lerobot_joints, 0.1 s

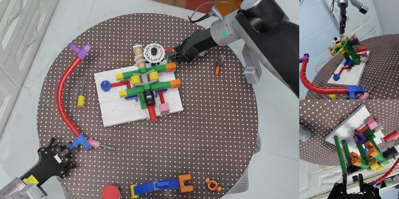R joints 92 23 -110 -49 -109 -33 -58, 552 -48 166, 0 61 -80, -89 35 27, 24. L joints -28 78 94 -107 -17 -30 29, 322 202 78, 74 -62 -25, -66 -62 -42, 11. Camera 123 -6 1075, 32 2 -95, 6 -100 0
{"right_j1.pos": 91.9, "right_j2.pos": 23.4, "right_j3.pos": -110.2, "right_j4.pos": -49.3, "right_j5.pos": -108.9, "right_j6.pos": -33.2, "right_j7.pos": -57.8, "right_grip.pos": 34, "left_j1.pos": -28.1, "left_j2.pos": 77.8, "left_j3.pos": 94.0, "left_j4.pos": -107.4, "left_j5.pos": -17.2, "left_j6.pos": -29.6, "left_j7.pos": 28.5, "left_grip.pos": 16}

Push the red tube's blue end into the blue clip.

{"right_j1.pos": 86.7, "right_j2.pos": 28.7, "right_j3.pos": -106.0, "right_j4.pos": -49.4, "right_j5.pos": -98.3, "right_j6.pos": -42.0, "right_j7.pos": -52.2, "right_grip.pos": 0, "left_j1.pos": -30.2, "left_j2.pos": 74.2, "left_j3.pos": 91.9, "left_j4.pos": -103.9, "left_j5.pos": -5.2, "left_j6.pos": -25.0, "left_j7.pos": 33.8, "left_grip.pos": 0}
